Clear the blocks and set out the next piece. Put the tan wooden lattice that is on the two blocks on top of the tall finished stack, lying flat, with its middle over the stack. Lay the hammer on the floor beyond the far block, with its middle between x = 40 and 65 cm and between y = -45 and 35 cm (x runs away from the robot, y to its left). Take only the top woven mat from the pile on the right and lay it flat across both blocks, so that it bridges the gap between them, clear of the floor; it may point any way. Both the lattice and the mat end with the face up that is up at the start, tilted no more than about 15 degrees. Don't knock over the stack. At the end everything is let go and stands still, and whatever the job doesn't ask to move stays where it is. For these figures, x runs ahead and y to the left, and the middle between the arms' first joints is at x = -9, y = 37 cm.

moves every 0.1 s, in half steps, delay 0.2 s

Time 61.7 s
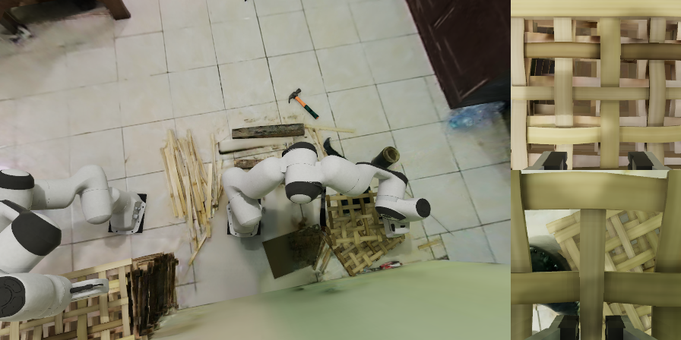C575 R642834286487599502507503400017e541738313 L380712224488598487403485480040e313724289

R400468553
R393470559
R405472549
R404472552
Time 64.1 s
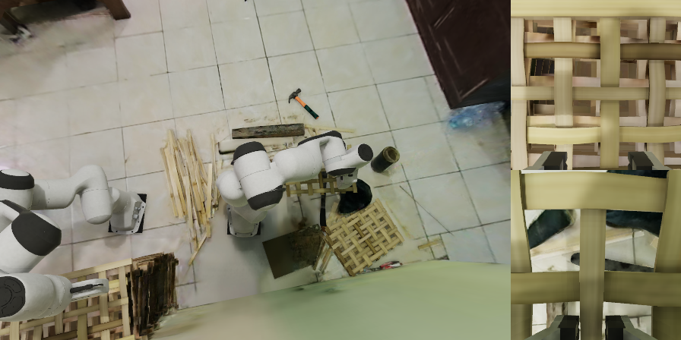C575 R594831341486599504504504400017e503719306 L380712224488598487403485480040e313724289

R426500561
R420502572
R430500558
R426502561
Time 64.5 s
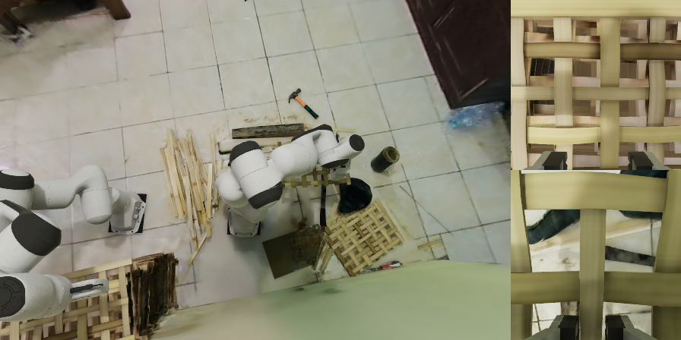C575 R588832351487599503504504400017e502719307 L380712224488598487403486480040e312724289

R424504562504504501490
R419506569504506501490
R427504553504504501490
R424512550
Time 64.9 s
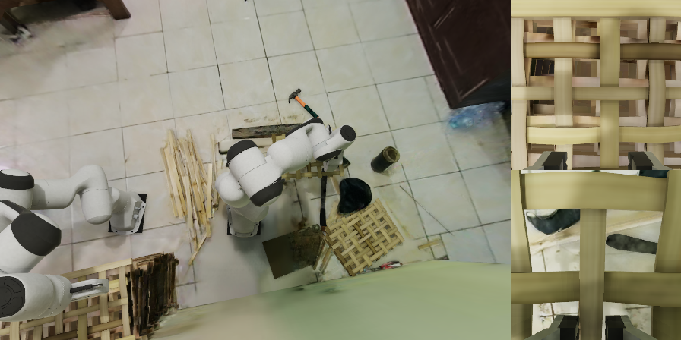C575 R582834360487599503504504400017e501719308 L380712224488598487403486480040e312724289

R423518549
R416526555503504503490
R427522544
R424532539
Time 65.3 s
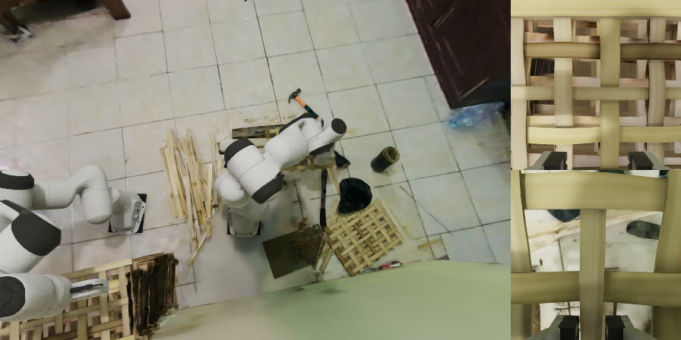C575 R574836370488599505504506400017e500719310 L380712224488598487403486480040e312724289

R423540536
R418550539
R428544530499504504490
R426548529
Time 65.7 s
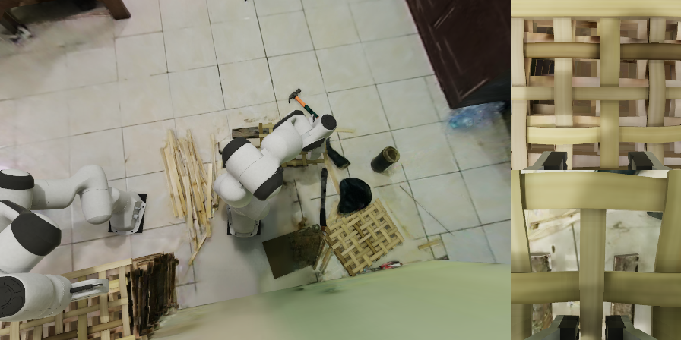C575 R565841377488599507503507400017e500719312 L380712224488598487403486480040e312724289

R425550526
R418556528499504502490
R430546520
R433556517
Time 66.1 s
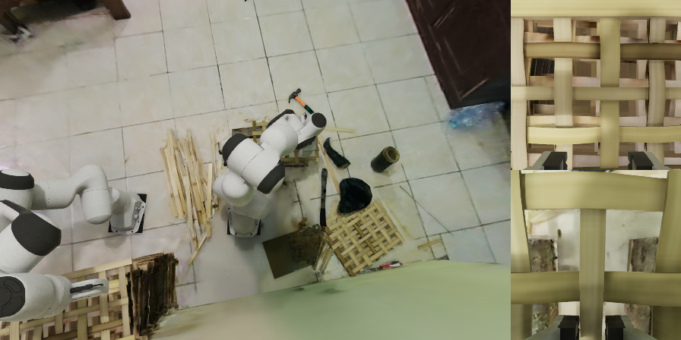C575 R557848383487599507502508400017e501720317 L380712224488598487403486480040e312724289

R441566513
R441578513
R451564509
R463566501
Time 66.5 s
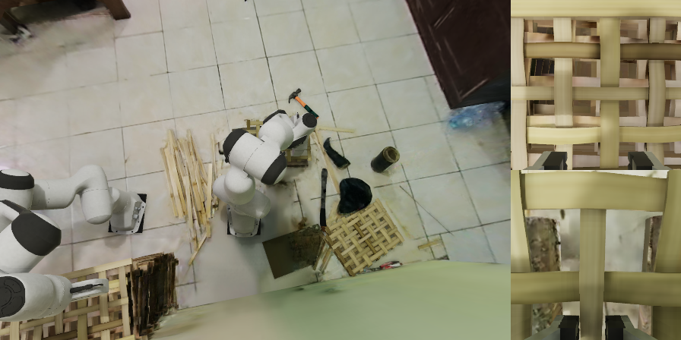C575 R550857386487599508500508400017e503722324 L380712224488598487403486480040e312724289

R475560497
R483556495
R486550497
R488534502
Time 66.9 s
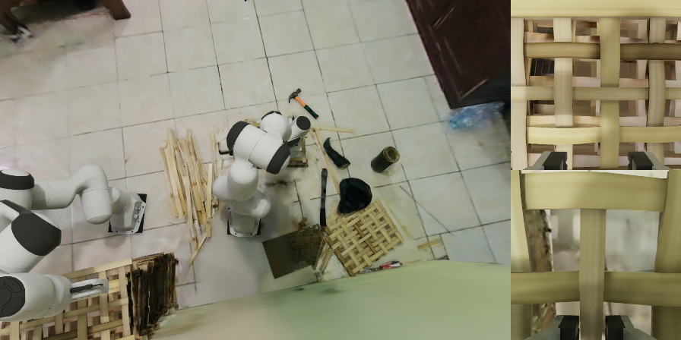C575 R547865387487599507500507400017e506725331 L380712224488598487403486480040e312724289

R490528503
R492522503
R493520502
R493516502
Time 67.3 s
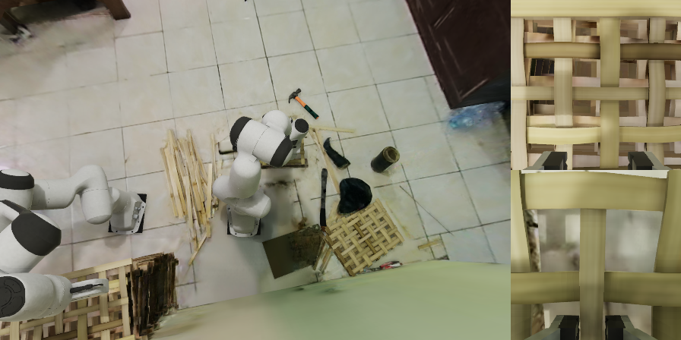C575 R546872386488599507500507400017e508728337 L380712224488598487403486480040e312724289

R494516500
R494516500
R494518500
R494514500
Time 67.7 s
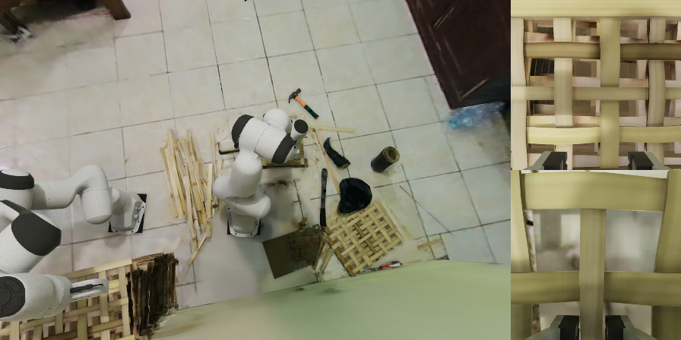C575 R546874387488599507500507400017e509729339 L380712224488598487403486480040e312724289

R494508500
R494504500
R494500500
R494500500
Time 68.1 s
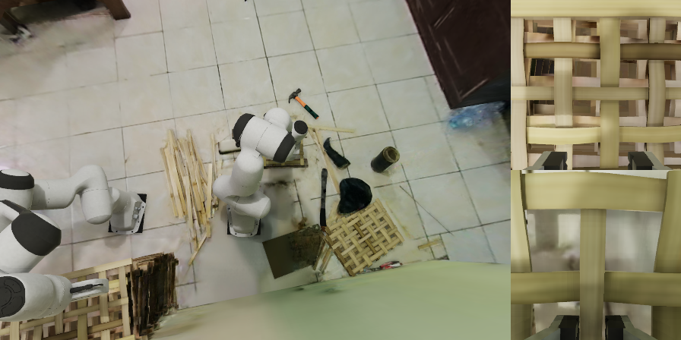C575 R546876387487599507500507400017e510730341 L380712224488598487403486480040e312724289

R494500500
R494500498
R496500499
hold
hold
